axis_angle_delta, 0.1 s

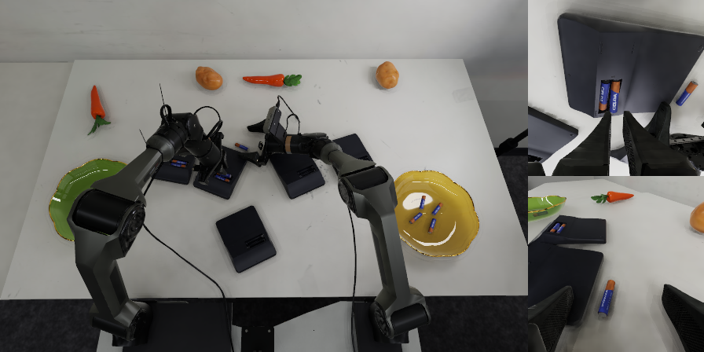R 490 40 22, 24 91 -33, 96 -26 -2, 94. L 378 106 66, -1 -29 -96, 96 -26 7, 10. Camera 5 -5 857, 41 -1 -91, -1 -100 0

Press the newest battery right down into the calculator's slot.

right position: -0.2 -0.1 -0.7; rotation: -0.94 0.21 0.28 1.9
left position: -0.1 -0.7 -1.1; rotation: 0.86 -0.30 -0.42 12.5; gripper: 0.2
